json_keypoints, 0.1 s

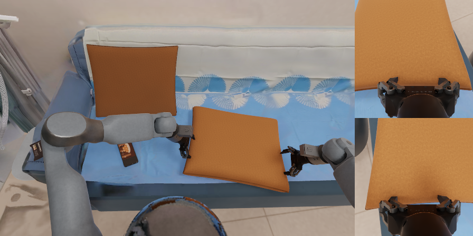R 433 -529 86, 25 25 -93, 96 -16 22, 96. L 505 -95 106, 12 -46 -88, -95 20 -23, 96. Camera 2 4 1020, 61 -2 -79, -1 -100 2
{"right": {"points": [402.5, -558.8, 197.7, 377.3, -519.7, 72.8, 488.8, -538.0, 98.3]}, "left": {"points": [491.4, -40.5, 211.8, 450.1, -83.9, 92.9, 560.3, -106.8, 119.1]}}

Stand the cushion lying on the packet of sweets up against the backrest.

{"right": {"points": [407.5, -548.2, 177.9, 382.0, -509.2, 53.3, 492.6, -527.1, 77.9]}, "left": {"points": [492.2, -52.6, 192.1, 451.0, -95.8, 73.1, 560.6, -118.4, 98.9]}}
